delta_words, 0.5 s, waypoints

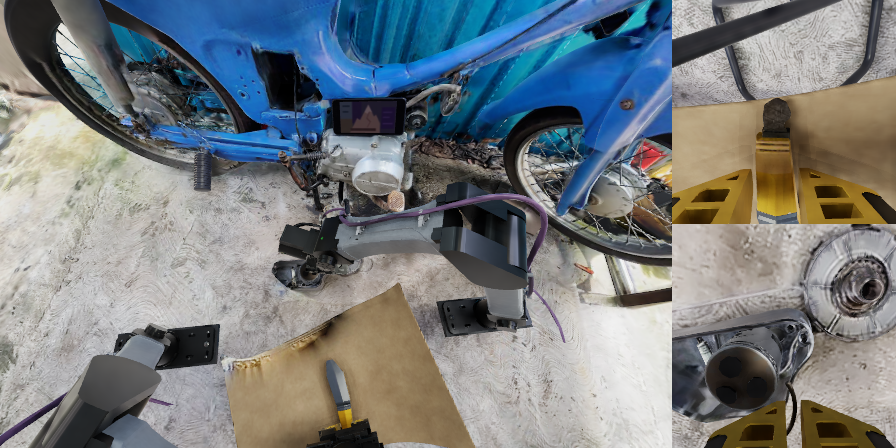R 4 685 203, -4 98 18, 99 6 -8, 3. L 44 527 -122, 8 97 21, -97 13 -19, 19. Camera 810, 4 91 42, 100 -5 0

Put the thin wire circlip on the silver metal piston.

R left 33 down 21 away 2 tipnear 1 cw 1 tipright 4 close 1 L right 2 down 4 near 1 tipnear 1 ccw 1 close 19
